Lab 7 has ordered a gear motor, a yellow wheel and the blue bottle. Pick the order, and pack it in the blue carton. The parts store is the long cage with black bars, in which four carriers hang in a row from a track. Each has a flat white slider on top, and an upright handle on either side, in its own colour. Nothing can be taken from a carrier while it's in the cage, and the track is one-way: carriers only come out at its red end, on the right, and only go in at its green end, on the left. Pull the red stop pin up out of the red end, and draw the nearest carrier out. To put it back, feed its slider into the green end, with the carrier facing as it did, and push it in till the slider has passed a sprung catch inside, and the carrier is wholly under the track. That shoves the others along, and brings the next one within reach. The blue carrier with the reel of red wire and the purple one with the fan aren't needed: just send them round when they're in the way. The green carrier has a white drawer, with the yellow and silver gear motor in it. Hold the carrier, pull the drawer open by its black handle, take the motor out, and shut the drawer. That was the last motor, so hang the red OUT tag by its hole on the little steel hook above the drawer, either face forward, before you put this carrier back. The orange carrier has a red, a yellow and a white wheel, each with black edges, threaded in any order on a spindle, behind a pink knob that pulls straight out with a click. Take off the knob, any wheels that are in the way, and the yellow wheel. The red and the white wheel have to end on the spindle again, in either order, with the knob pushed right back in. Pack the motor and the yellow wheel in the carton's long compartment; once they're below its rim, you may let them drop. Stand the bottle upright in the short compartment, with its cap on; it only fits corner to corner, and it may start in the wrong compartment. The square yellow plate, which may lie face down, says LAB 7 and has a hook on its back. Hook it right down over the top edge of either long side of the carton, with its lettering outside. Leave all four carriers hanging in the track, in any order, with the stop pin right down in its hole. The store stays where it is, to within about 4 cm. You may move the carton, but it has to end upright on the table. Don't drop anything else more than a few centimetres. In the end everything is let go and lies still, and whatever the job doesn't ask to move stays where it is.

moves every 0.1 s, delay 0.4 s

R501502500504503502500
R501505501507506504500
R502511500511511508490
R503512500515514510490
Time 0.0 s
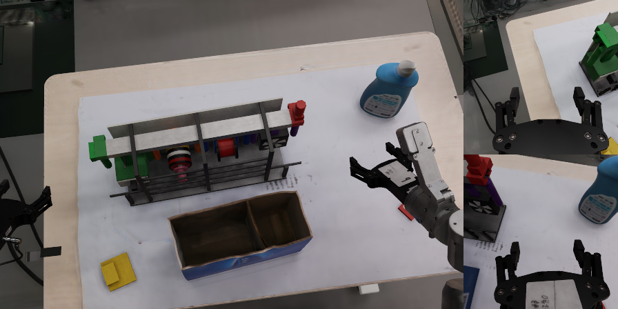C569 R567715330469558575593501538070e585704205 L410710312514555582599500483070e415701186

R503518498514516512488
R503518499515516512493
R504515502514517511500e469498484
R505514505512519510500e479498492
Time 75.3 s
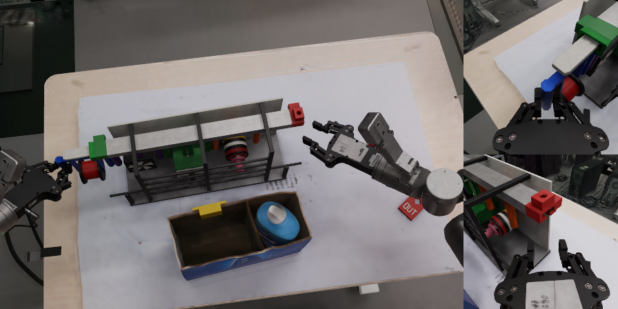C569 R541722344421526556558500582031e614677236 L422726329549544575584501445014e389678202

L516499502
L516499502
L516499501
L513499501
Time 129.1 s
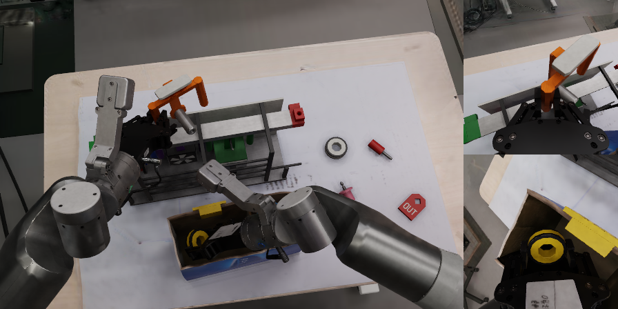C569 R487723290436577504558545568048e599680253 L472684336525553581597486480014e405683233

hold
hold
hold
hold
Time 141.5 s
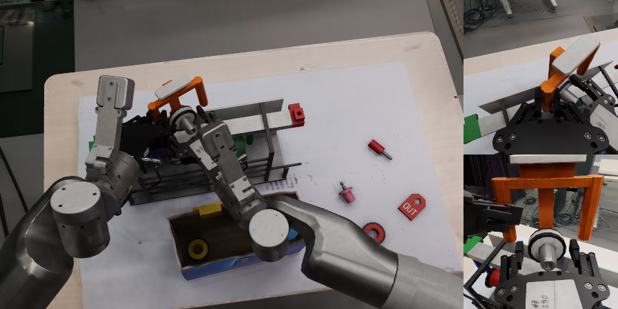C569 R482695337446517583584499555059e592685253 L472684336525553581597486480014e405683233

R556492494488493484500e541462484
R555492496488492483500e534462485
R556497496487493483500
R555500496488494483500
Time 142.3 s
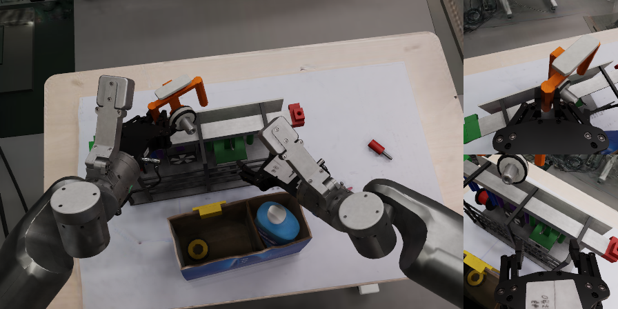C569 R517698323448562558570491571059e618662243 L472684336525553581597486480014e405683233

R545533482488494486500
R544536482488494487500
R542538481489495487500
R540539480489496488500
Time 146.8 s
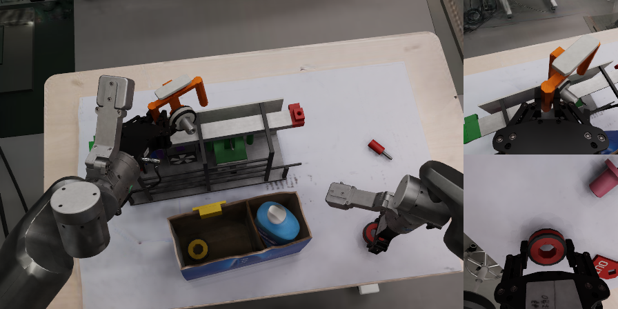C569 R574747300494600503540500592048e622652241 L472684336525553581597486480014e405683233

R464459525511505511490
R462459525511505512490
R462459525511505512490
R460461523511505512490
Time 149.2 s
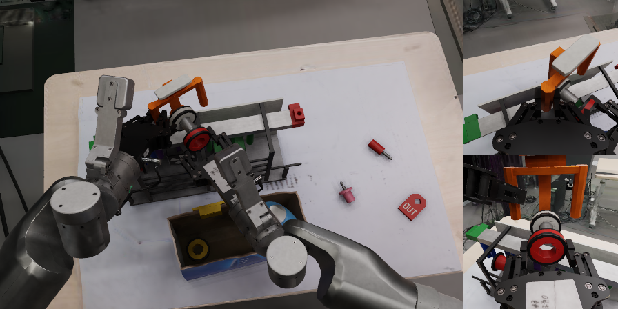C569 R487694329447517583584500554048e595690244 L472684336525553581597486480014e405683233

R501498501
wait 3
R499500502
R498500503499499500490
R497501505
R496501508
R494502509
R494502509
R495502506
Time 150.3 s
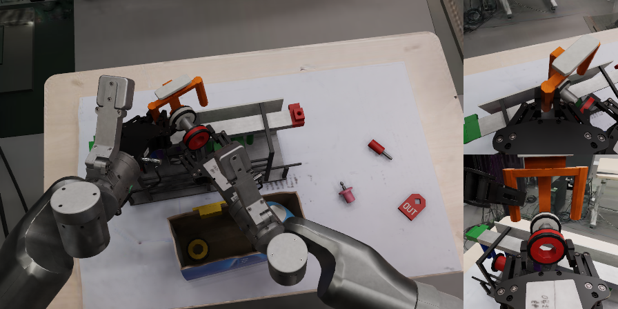C569 R486694330446518582584500555048e594690245 L472684336525553581597486480014e405683233

R496502505
R496502505
R495502506
R495502506
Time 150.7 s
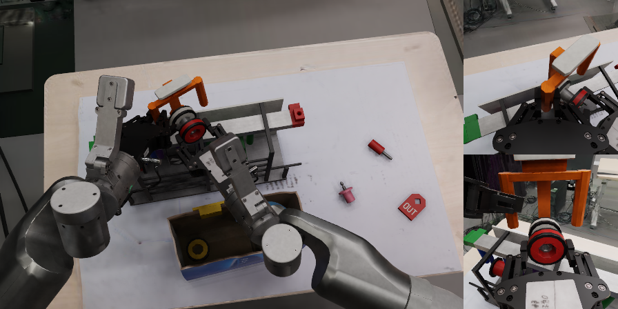C569 R484694334446517582584500555048e592691246 L472684336525553581597486480014e405683233

R496502505
R498502502
hold
hold
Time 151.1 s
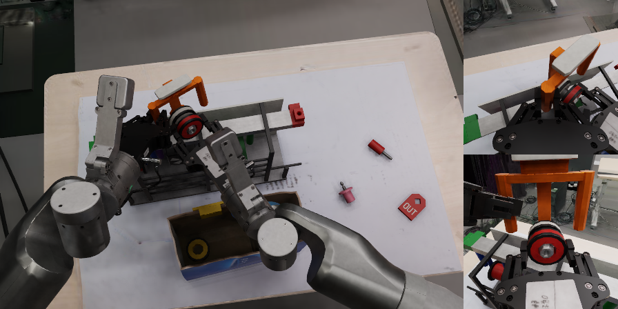C569 R483695336446518582584500555048e590691247 L472684336525553581597486480014e405683233

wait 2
R499501500500500500514
R499500500500500500513
R499500500499500500511
hold
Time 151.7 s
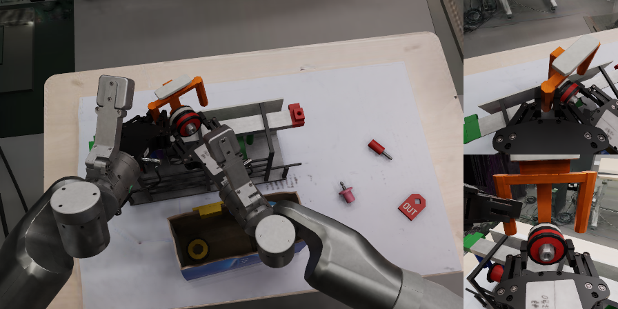C569 R483695337446518582584500555048e590691248 L472684336525553581597486480014e405683233

hold
hold
hold
R505498493
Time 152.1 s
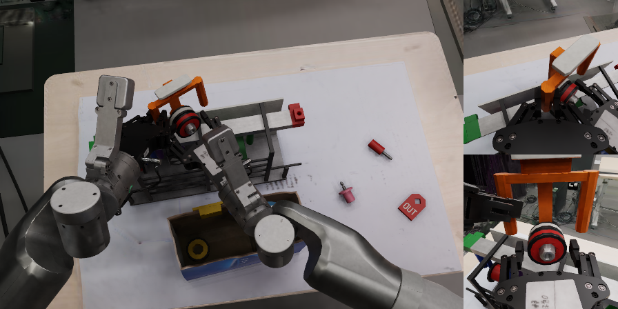C569 R482695336446518582584500555059e590691248 L472684336525553581597486480014e405683233

R510496485
R526498482499501499500
R540498484497501498500
R553499495495502496475
R559500503494503496475
R562505505494503496484e535476474
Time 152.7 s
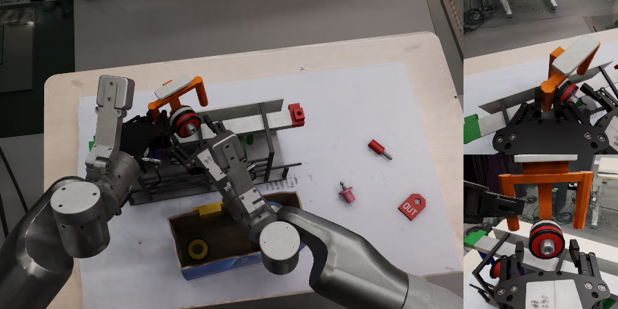C569 R487694332446518582584501555059e595689245 L472684336525553581597486480014e405683233

R561511503494503495500e532475472
R558522499494503496500
R554529495495503496500
R551539491494503496500
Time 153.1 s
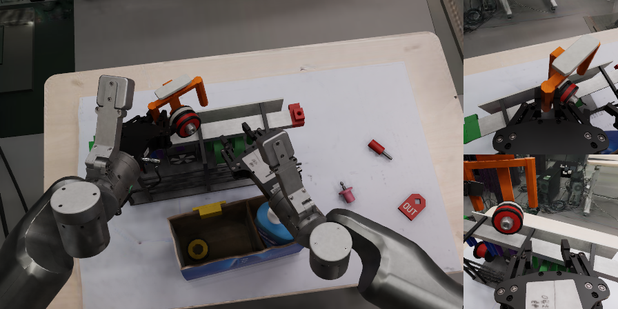C569 R509694332449528582585501553035e610680237 L472684336525553581597486480014e405683233

R548543489494502496500
R545547487494502496500
R543548486495502496500
R540551484495501497500
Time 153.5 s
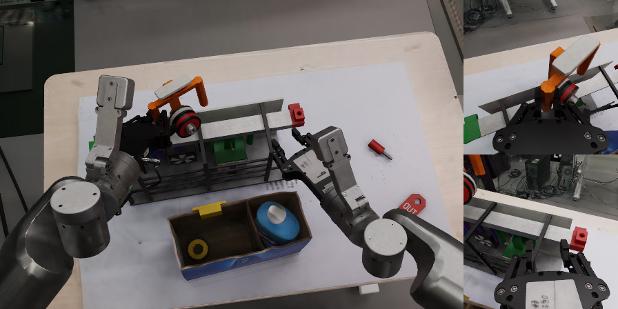C569 R530704331454536581587501549035e621669228 L472684336525553581597486480014e405683233

R539552483494501497500e503496487
R539552483494502497500e501500488
R539550484495503497500
R531541487496502497500
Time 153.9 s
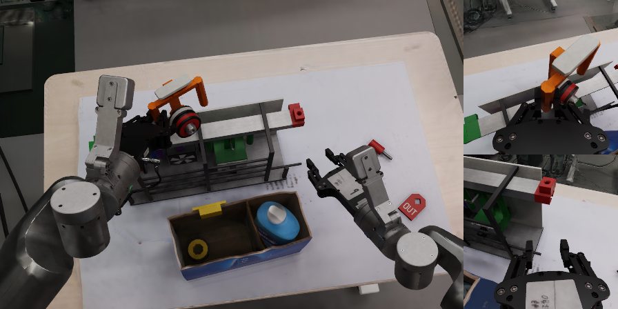C569 R547721327456542580588501548035e625662222 L472684336525553581597486480014e405683233

R522532488497501498500
R511516493
R504507496
R500502499
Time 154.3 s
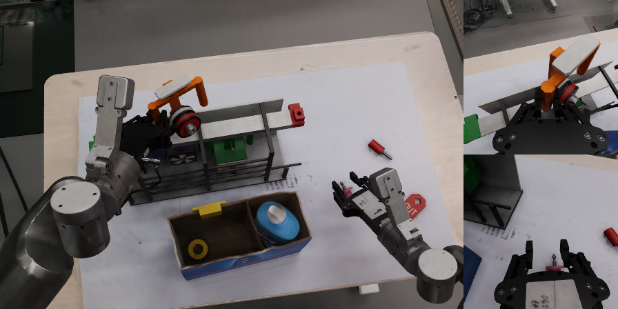C569 R562740322460549578589500545035e626661219 L472684336525553581597486480014e405683233

hold
R500502499
hold
hold
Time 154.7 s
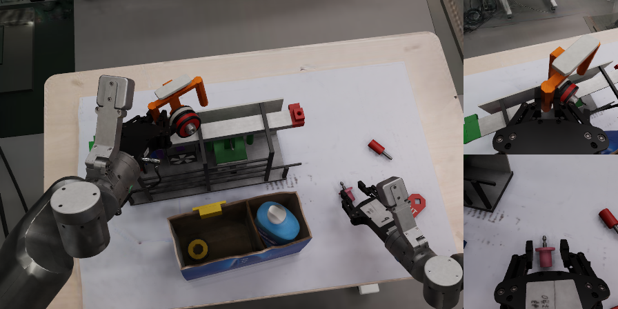C569 R564744321461550577589500545035e626662218 L472684336525553581597486480014e405683233

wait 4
R500507499500499500500
R500513499
R501515500
R500511500500499500500
R500508500
R501507501
R500505501
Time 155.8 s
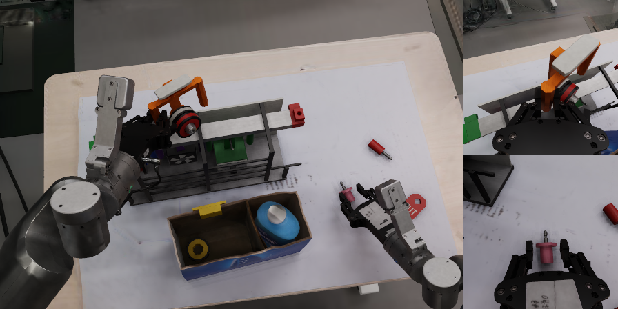C569 R564748320460550577589500546035e625665218 L472684336525553581597486480014e405683233

R500505500
R500506500
R500507500
R500504501
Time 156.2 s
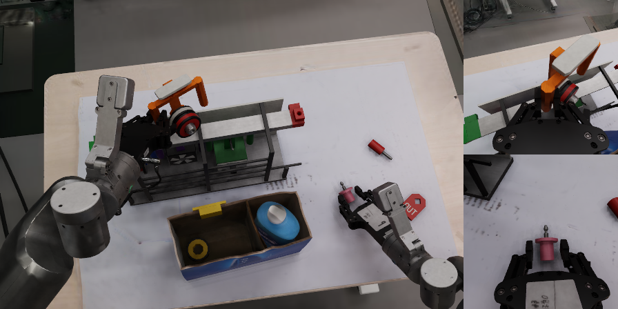C569 R564751320460550577588500547035e624667218 L472684336525553581597486480014e405683233

hold
hold
R500500500500500500465
R500500500500500500465
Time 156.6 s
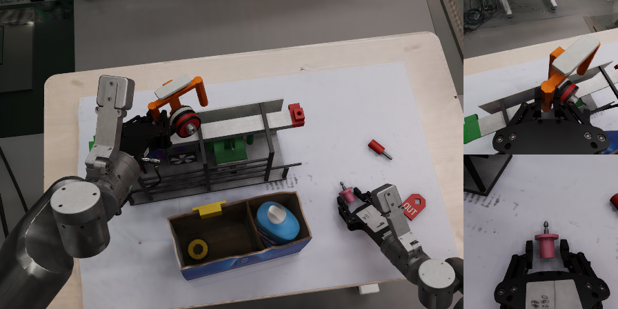C569 R564753320460550577588500547035e623669218 L472684336525553581597486480014e405683233

R500500500500500500478
R500500500500500500484
R500500500500500500484
R500500500500500500484
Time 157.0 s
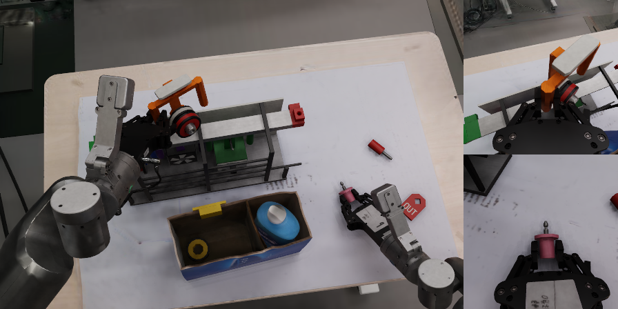C569 R564753320460550577588500547017e623669218 L472684336525553581597486480014e405683233

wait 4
R499488500
R498475500
R487460505499499498490
R475452507498498497490
R465445511499496497490
R464447512498496496490
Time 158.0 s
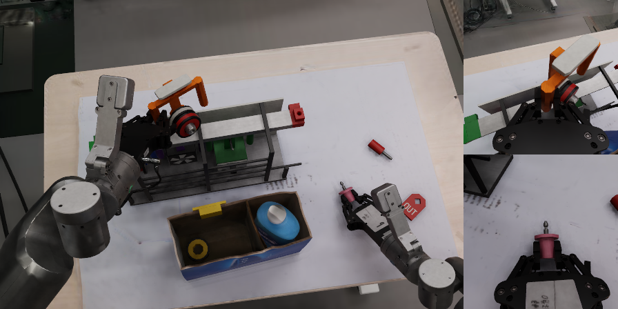C569 R564749320460550576588500547017e624666219 L472684336525553581597486480014e405683233

R463446512498497496490
R462445512499497496490
R459447511499497497490
R456448510498497497490e480534524
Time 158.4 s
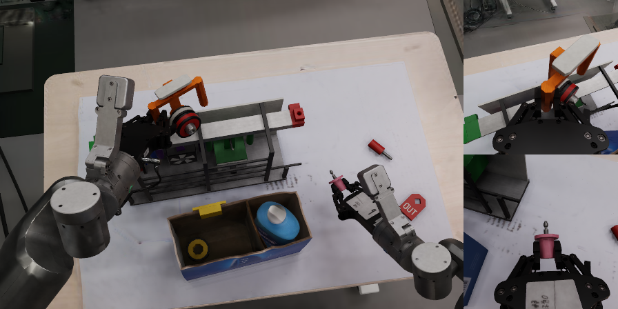C569 R553732322461558572587497550017e626661221 L472684336525553581597486480014e405683233

R452451507497497498490e470541533
R449453506497498499490
R453463503497499499490
R457470501498499500490
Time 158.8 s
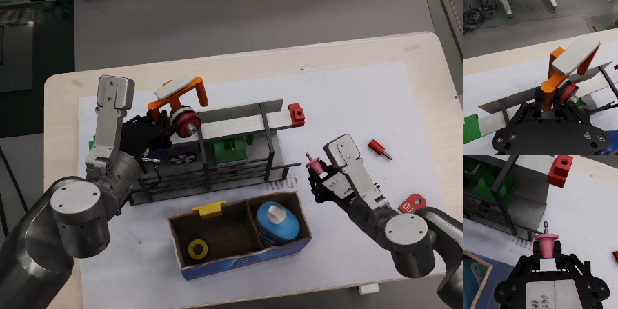C569 R538714324464565567584493553017e620667229 L472684336525553581597486480014e405683233

R459479498496499500490e470503539
R458482496495499500490e474490542
R459482497495500498490
R456484495495500499490
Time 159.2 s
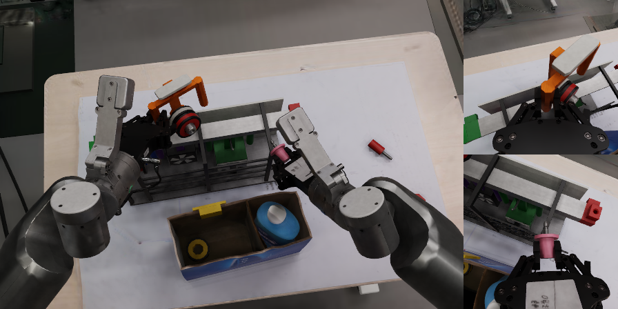C569 R520700324465570562584494554017e606680244 L472684336525553581597486480014e405683233

R455486498495500499490e481456546
R459488503496500498490e482447544
R475492512
R487497515
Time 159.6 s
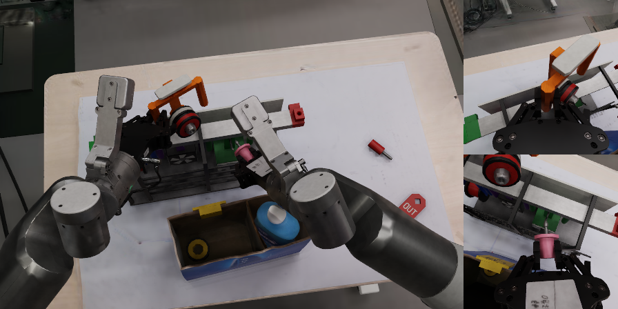C569 R503695321466576555584499554017e593676260 L472684336525553581597486480014e405683233

R496502508e498489506
R498501502e502490503
R502499501
hold
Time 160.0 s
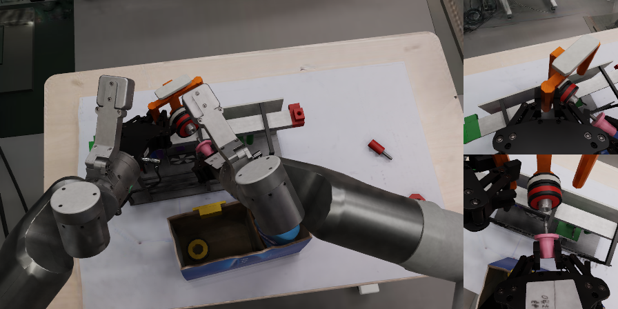C569 R491692324467579552584499554017e587664272 L472684336525553581597486480014e405683233

hold
hold
hold
R500500501
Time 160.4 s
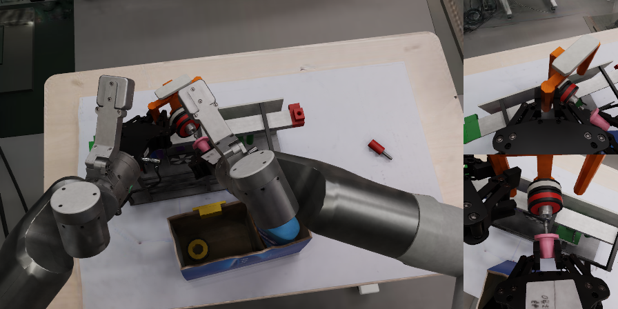C569 R491693324467579552584499554017e586661273 L472684336525553581597486480014e405683233

R499500502
R497501505e500483506
R495502507e500479507
R498501511
R497501510
R495502508e496487505
R495502507e497484506
R497501506
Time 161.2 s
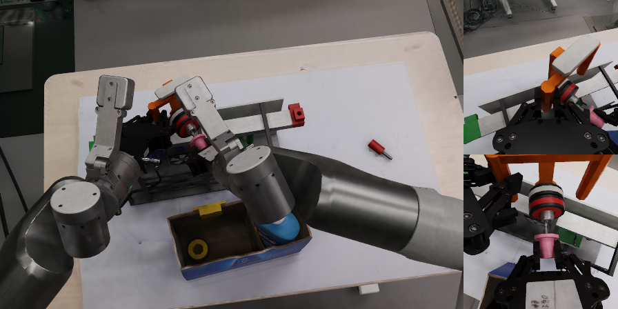C569 R489693326467579552584499554017e586656274 L472684336525553581597486480014e405683233

R497501505
R496502505
R496502505e496491504
R498501503e498490503
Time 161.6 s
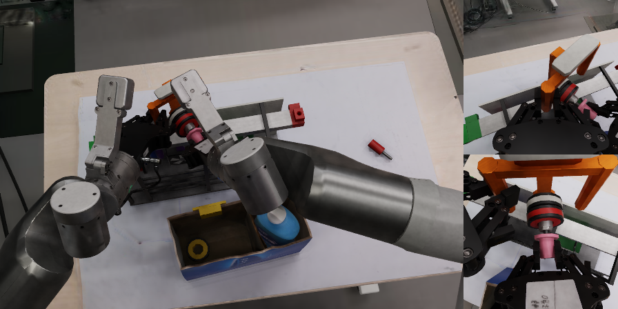C569 R487694329467579552584499554017e585653276 L471684336524553581597486480014e405683233

R500500502 L504499499
R502499500 L504499499
R503498499 L503499499
R502498499 L503499499
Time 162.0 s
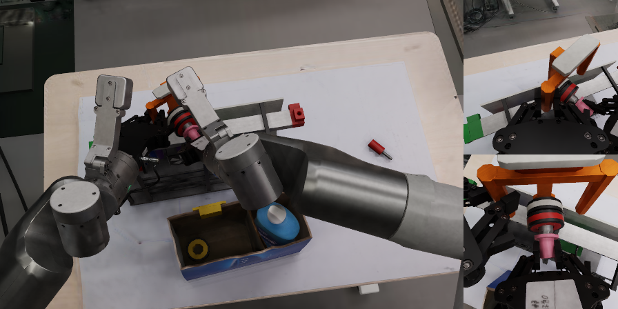C569 R486695330467579552584499554017e584651277 L471684336523553581597486481014e405683233

hold
hold
hold
R500499501500500500516
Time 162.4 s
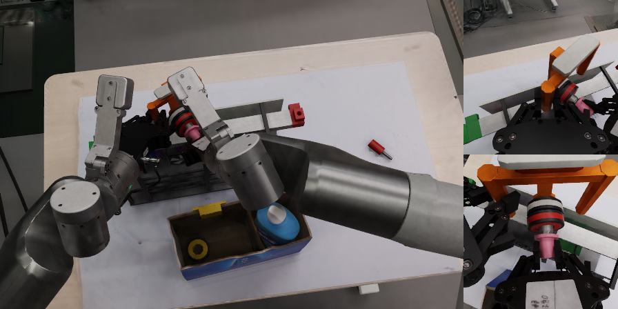C569 R487694330468579552584499554017e584650277 L471684336524553581597486480014e405683233

R500499501500500500516
R500499501500500500513
L497500501
L497500501
L497500501
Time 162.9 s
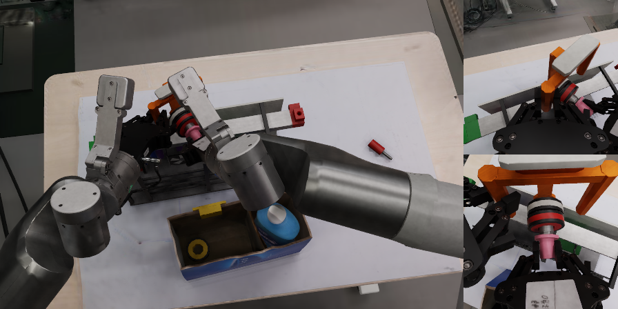C569 R487694330468579552584499554029e584650277 L473684335525553581597485480014e405683233

L497501501
R502493495 L497501501
R505487490
R520486490504498502500 L487498498501500501490
R533489491507497504500e543496476 L476495495502501501490
R545503495509497505500e553504463 L461491492504502501490
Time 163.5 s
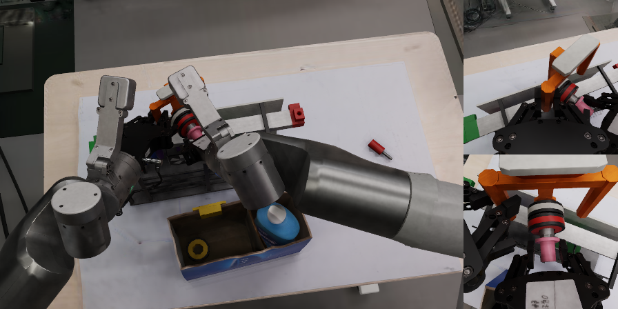C569 R487693329468579551584499554032e587649276 L472683336525553581597485480014e404682232

R548513499510496506500 L453490489504502501490
R550522499509496506500 L447493489504502502490
R550521501510497507500 L448494490504503502490
R549524501509496507500 L447502491504503502490
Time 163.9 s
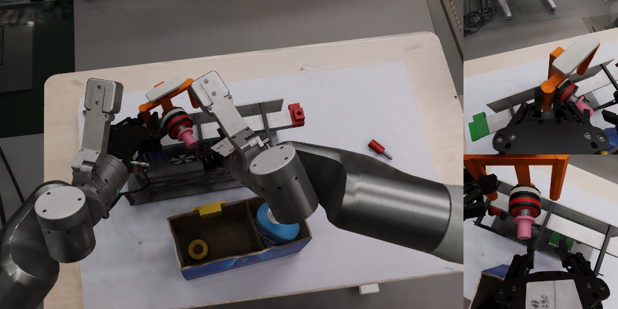C569 R497688327460571558582498558032e599649267 L465681333528550582596486476014e398679226

R548527501508496506500 L448507492504504502490
R546531506507495506500 L448519494502505503490
R545535509507494507500 L447524497502506503490e488474470
R542540515507493507500 L450532499501507503490e493484480
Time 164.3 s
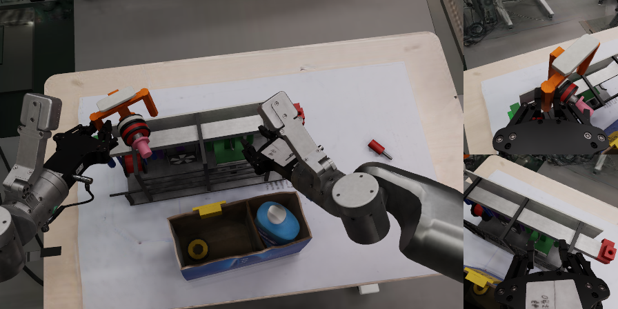C569 R515693329447555565577498564032e618650249 L446678328533545583594489469014e385669209

R537544517506492507500 L452537500501507503490
R528544519504491506500e490526511 L457541502501507503490
R522544520503491505500e484532517 L461542502500507502490
R515534518503494506500 L466545503500507501490
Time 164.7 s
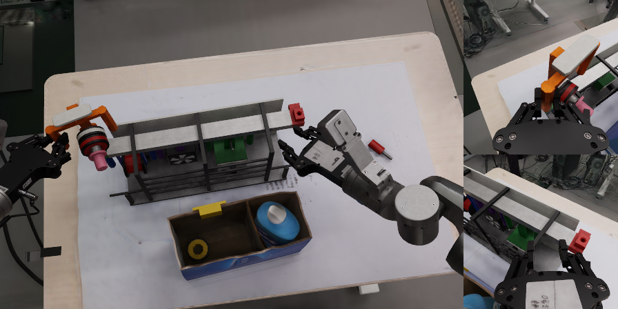C569 R531704334434538564569498572032e623650238 L428685326541542581590494457014e379660197

R512527515502495504500 L468547505501506502490
R506514508501497502500 L480552504501504501490
R504505504 L490554504
L508544503
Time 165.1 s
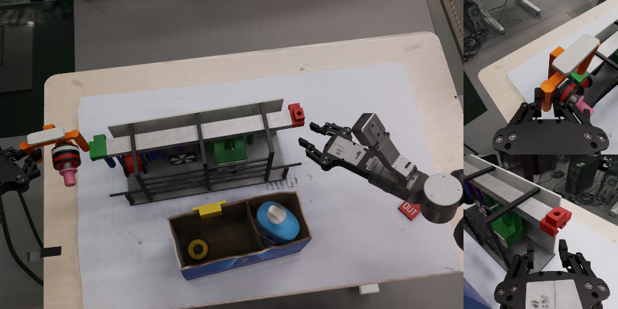C569 R540719342423527557559500581032e620658242 L413702326550542576584499445014e380661197

L520533503
L522517503e510517503
L518508502e507512501
L509500503
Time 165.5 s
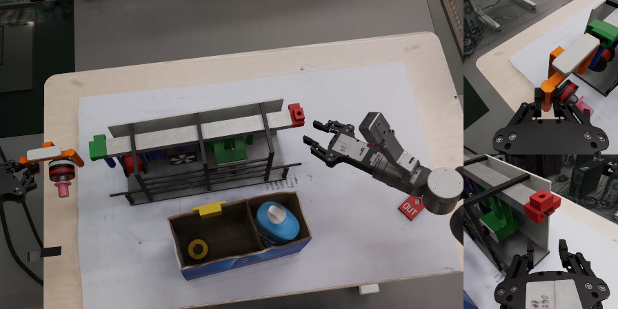C569 R541722344421526555557500582032e617662245 L409722327552542574582500442014e384670201

L503499501
hold
hold
hold
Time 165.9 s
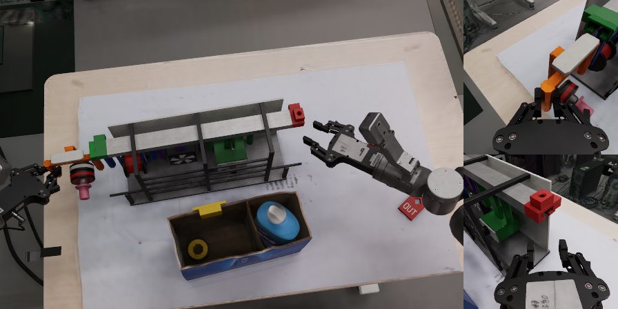C569 R541722344421526555557500582032e617662245 L417726328553542574582500442014e387675203

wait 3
L501500502
L503499503
L508499504
L512500503
L515500502
L516500501
L523500502
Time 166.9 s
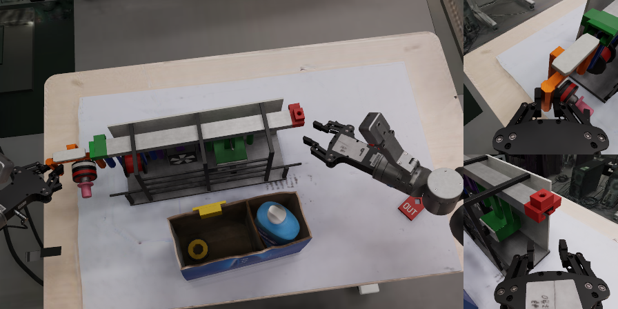C569 R541722344421526555557500582032e617662245 L417726329552542575582500443014e387676203

L529501503
L533500503
L532499503
L522499502
